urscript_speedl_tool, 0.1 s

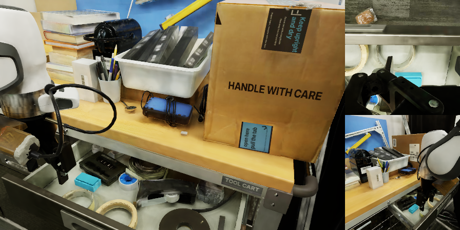R -262 379 396, -2 100 0, -92 -2 38, 87. Camera 679, 2 48 88, 100 -4 0

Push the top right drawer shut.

speedl(in_tool([0.110, 0.007, 0.027, 0.02, -0.03, 0.03]), a=5)
rq_move(1)
